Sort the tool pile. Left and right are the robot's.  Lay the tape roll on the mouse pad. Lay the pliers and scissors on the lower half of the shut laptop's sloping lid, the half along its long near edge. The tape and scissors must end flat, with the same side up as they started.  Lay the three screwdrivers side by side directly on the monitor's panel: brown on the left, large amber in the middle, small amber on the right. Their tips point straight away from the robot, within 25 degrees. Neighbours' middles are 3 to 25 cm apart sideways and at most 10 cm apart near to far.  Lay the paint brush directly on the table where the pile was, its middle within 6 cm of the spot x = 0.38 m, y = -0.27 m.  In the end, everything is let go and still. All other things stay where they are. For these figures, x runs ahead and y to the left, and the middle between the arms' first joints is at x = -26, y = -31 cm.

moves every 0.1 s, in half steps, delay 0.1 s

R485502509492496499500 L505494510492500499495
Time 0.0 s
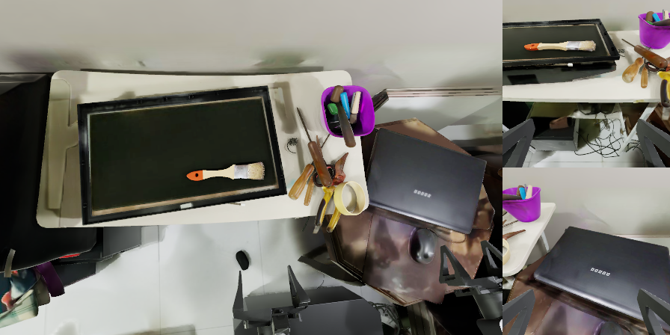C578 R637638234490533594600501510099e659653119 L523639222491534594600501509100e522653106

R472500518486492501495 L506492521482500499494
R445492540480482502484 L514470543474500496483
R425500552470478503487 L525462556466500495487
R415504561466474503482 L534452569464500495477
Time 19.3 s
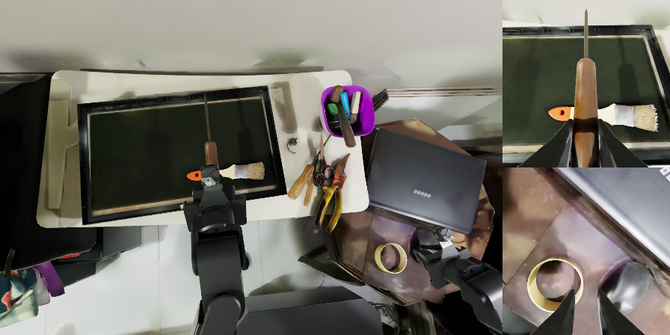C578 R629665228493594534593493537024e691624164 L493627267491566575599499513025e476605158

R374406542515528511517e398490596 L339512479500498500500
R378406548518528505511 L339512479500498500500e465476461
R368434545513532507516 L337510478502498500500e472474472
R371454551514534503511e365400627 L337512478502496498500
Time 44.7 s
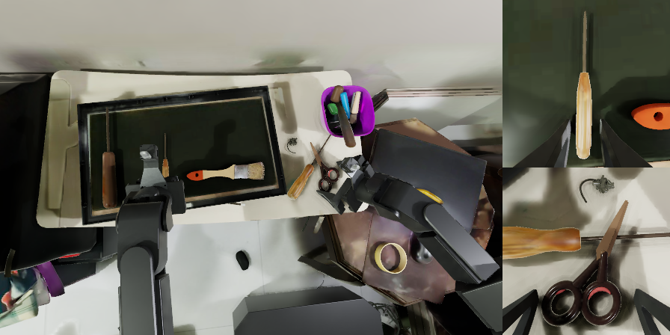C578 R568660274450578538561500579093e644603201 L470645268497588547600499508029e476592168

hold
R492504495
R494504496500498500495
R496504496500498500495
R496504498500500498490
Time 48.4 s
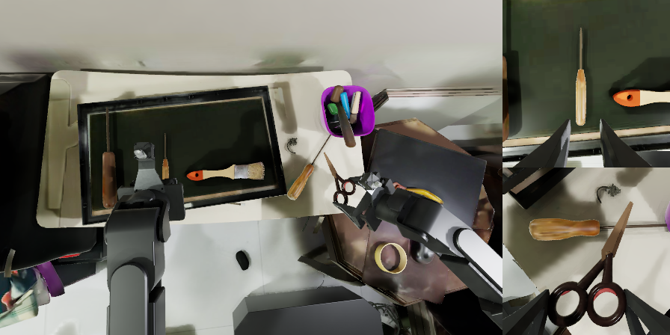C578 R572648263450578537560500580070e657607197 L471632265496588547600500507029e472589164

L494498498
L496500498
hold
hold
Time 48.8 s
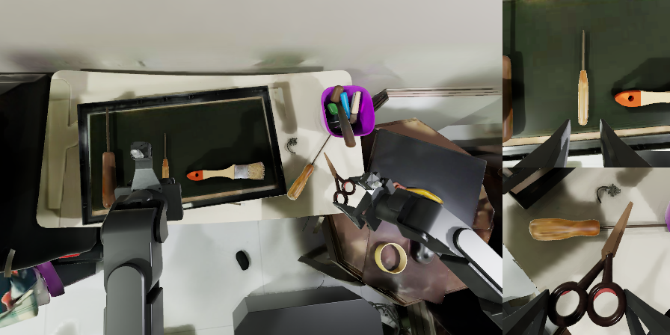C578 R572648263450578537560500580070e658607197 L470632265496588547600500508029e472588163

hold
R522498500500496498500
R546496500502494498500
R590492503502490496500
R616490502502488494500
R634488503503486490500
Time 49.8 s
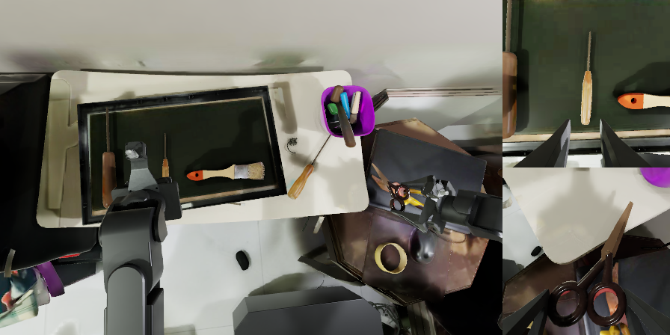C578 R609647260448581527542497591070e685600189 L469630265493588548599499515029e472589164

R649518498503490488500 L585504511506468502509
R657526497501490488500 L625508520508468499512
R657526499501490488500 L636504527508466499508
R653524499501490488500 L629502523508466499511
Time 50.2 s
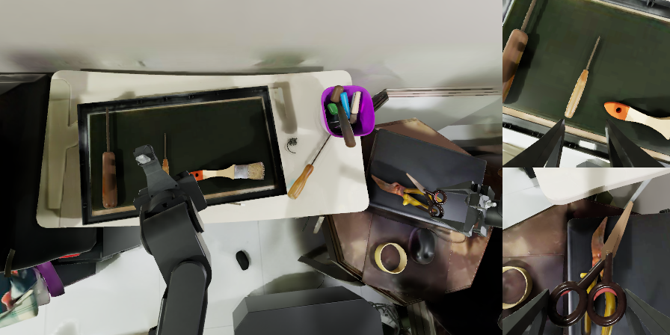C578 R635649256447582522529492595070e697594183 L478629265477585547589499546041e478594168

R653526495499490486500 L619504520508462501507
R641532494497490488500 L615502520508460503510
R629534497499492490500 L616496524508460501507
R588552499499498492500 L604494523506458500511
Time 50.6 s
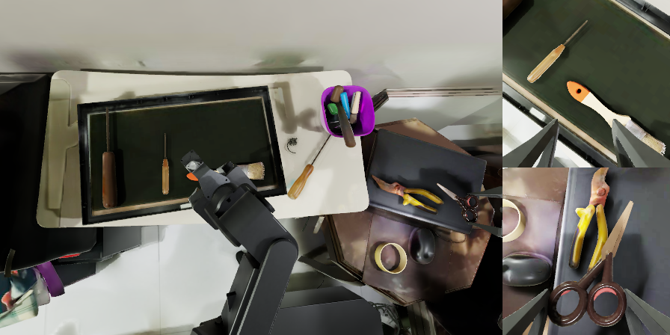C578 R660655254450585518516489598070e703588181 L496630267462583541568495573053e494598180

R556568499497504494500 L593498520506456502508
R524572498496504496500 L575504518504460504509
R514568497494502496500 L565512515502464502506
R492558495494498498500 L539524513500478500500
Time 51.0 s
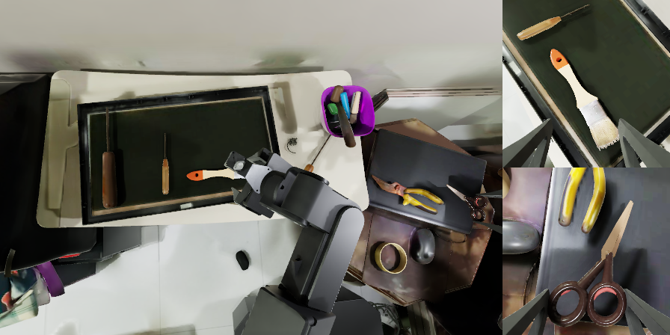C578 R672663254452585519517487598070e702587182 L511629270450581532544491590065e514595191

R490548497494500498500 L523536512498492496500
R500538498 L512530503
R504538496 L512518497
R500532494496500496500 L516510499e518514498
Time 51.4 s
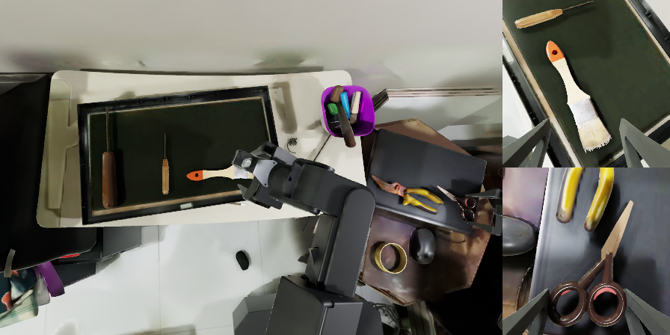C578 R671670255451585519517488598070e699589184 L513631272448580529536490593067e524596193

R496522496 L516510499e518514498
R498514498 L524516496
R498512498 L524516498
R496512498 L520510500
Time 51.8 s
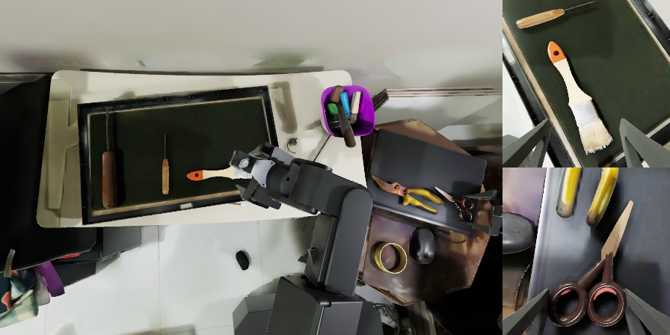C578 R672671254451585518517488598070e698590184 L512632272448581529535489593067e524597193

R496512500 L522508500
R496512500 L522508500
R496512500 L522508500
R496512500 L520508500
R496510500 L522508500
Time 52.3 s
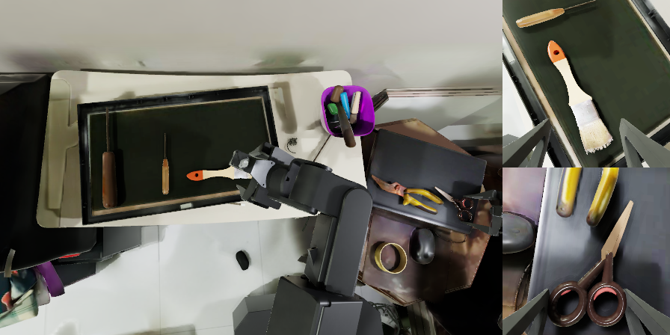C578 R672672254451585518517489598070e698590185 L512632272448581529535490593067e524598193

R496510500 L522508500
R496510500 L520508500
R496510500 L520508500
R496510500 L520508502
R496510500 L520508502
R496508500 L522508500
R498506500 L522508500
R500506500 L522508500
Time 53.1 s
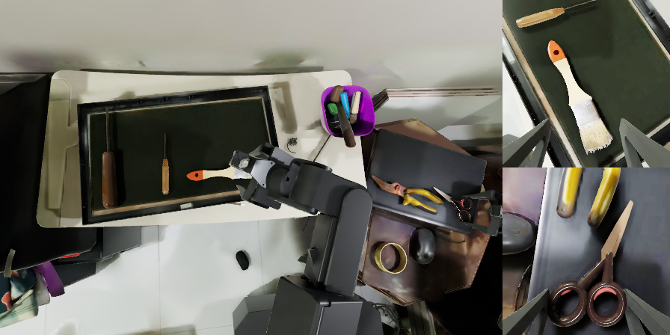C578 R671672254451586518517489598070e698590185 L512632272448581529535490593067e524598193

R498506500 L522508500
R500506500 L522508500
R498506500 L518508500
R498506500 L508506499
R498506500
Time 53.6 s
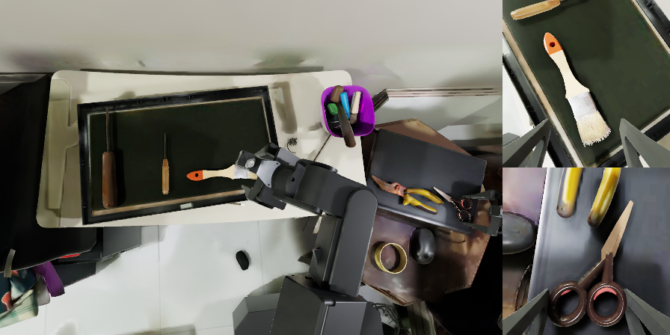C578 R671672254452586518517489598070e698590185 L515633272449581529537490592067e526598193

R498506500
R498506500
R498508500 L488516505
R498510500 L477534510
R500510500498500498518 L481550506496498496500
R500510500498500498518 L486548503494498496500
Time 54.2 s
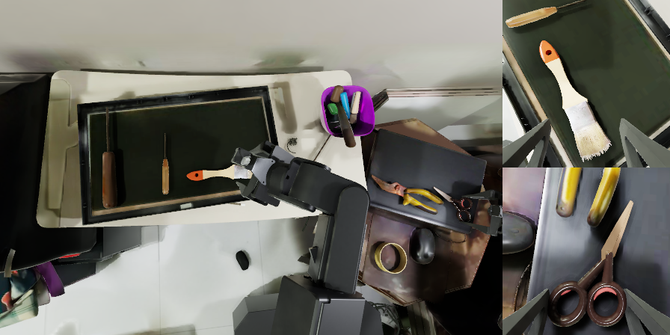C578 R671672254452586518517489598072e697590185 L511635274447579530538490592067e526599193

R498508500498500498513 L494540501497498494500
R498508500 L494526501
R496486500 L498522504
R496466500 L500520506
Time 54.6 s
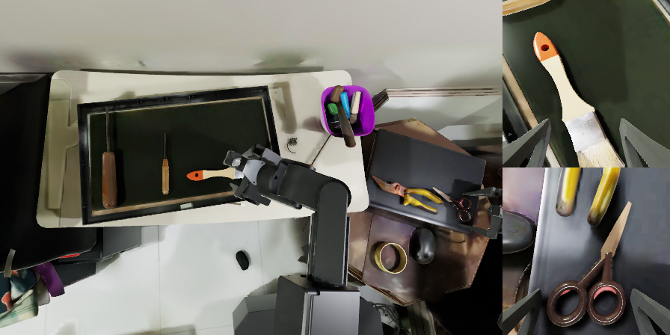C578 R672672254452586518517489598086e698590185 L509643274447580529537491593067e528600193

R498432502 L504516502
R498404504 L504514500
R505408510506498500500 L502510500
R501424512508498503500 L504514498
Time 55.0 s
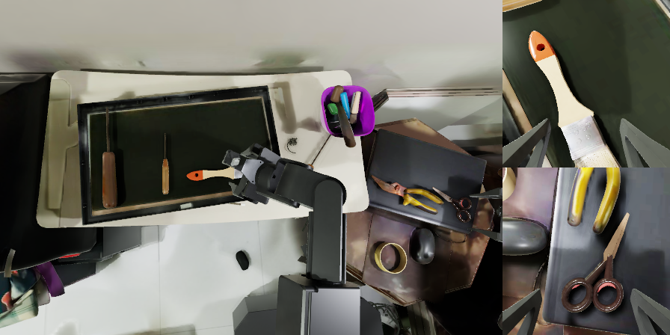C578 R671663252454587515517492598086e701588182 L508645275447579529537491593068e529600193

R491460507 L504514496
R496480504 L502512496
R502488504 L502512496498500496494
R504490504 L502512496498500496494
